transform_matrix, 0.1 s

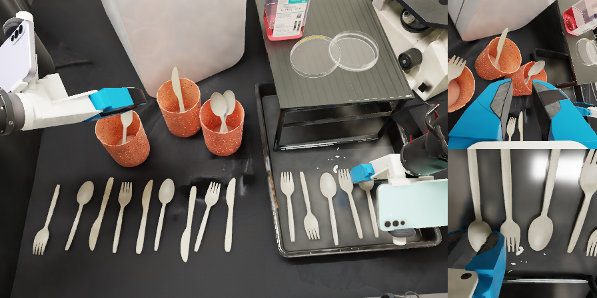R 277 -309 15, 23 7 -97, 3 100 8, 30. L 363 132 225, 50 -59 -64, -13 -78 61, 23. Camera 3 -7 715, 46 -1 -89, -7 -100 -3
right matrix: -0.973 0.030 0.230 0.277 0.047 0.996 0.071 -0.309 -0.227 0.080 -0.971 0.015; gripper: 0.030
left matrix: 0.856 -0.132 0.499 0.363 0.221 -0.780 -0.586 0.132 0.467 0.612 -0.639 0.225; gripper: 0.023

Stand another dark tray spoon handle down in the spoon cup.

right matrix: -0.971 0.012 0.238 0.274 0.029 0.997 0.072 -0.305 -0.236 0.077 -0.969 0.046; gripper: 0.024
left matrix: 0.856 -0.133 0.499 0.363 0.220 -0.780 -0.585 0.131 0.468 0.611 -0.639 0.225
